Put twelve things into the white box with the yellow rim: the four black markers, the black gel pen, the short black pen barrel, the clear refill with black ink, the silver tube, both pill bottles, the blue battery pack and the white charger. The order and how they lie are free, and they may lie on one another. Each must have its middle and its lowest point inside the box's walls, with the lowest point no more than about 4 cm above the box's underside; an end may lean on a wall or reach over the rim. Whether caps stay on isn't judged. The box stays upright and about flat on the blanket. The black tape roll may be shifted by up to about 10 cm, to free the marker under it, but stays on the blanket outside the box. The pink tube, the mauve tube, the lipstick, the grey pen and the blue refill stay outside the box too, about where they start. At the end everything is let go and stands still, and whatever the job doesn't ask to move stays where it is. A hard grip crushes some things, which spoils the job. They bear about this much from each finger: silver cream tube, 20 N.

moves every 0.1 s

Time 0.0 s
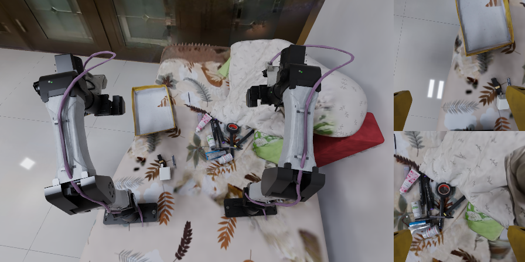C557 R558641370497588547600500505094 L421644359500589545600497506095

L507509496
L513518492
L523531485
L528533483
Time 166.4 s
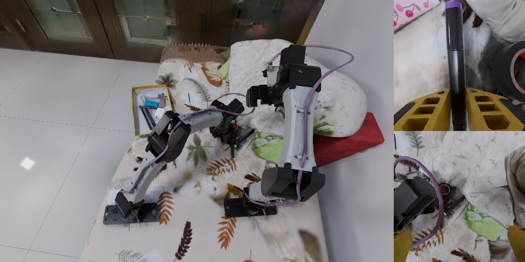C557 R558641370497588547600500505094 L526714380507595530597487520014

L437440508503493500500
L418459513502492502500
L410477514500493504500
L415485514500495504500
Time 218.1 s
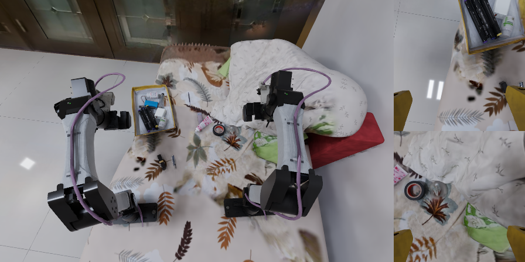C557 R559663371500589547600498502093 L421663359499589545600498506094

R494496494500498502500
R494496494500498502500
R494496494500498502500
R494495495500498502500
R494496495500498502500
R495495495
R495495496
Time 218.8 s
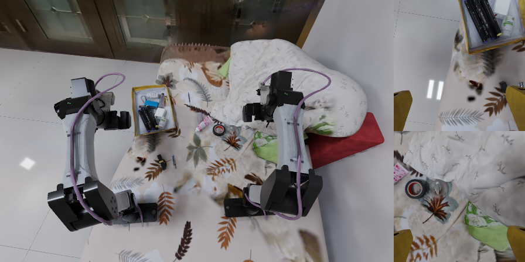C557 R559663370499589546600499503093 L421663359499589545600498506094

R495494497
R496494497
R496494497
R496494497
R496494497
R496494497
R496494498
R497496498
R498498499
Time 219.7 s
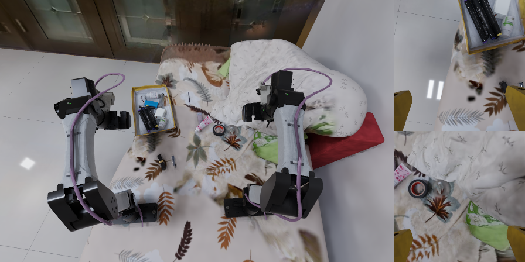C557 R558662370498588547600500503093 L421663359499589545600498506094

hold
hold
hold
hold
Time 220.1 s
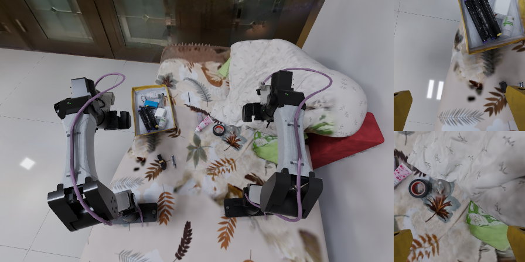C557 R558662370498588547600500504093 L421663359499589545600498506094

hold
hold
hold
hold
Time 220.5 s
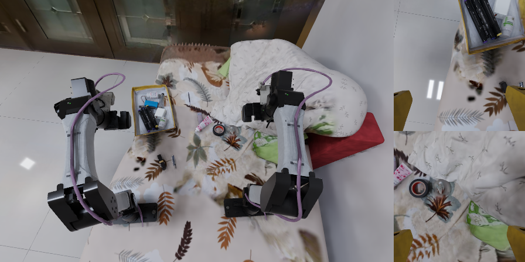C557 R558662370498588547600500504093 L421663359499589545600498506094

hold
hold
hold
hold
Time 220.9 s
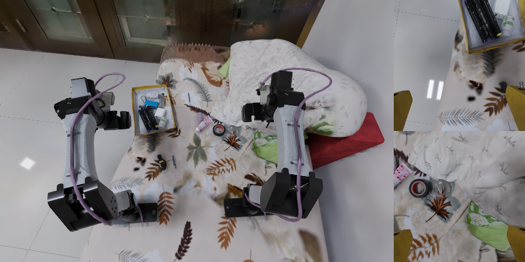C557 R558662370498588547600500504093 L421663359499589545600498506094

done
